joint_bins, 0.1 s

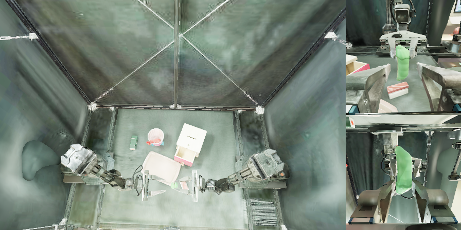R joints 24 12 50 28 -65 -12, -106 -13 173, 1 100 -2, -100 1 1, 29. L joints -30 9 57 -33 -71 13, -109 52 177, 1 -100 0, -100 -1 0, 43. Camera -221 -1 1237, 44 1 -90, 3 -100 0

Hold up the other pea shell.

128 128 128 128 128 128 62 128 128 128 128 128 128 215
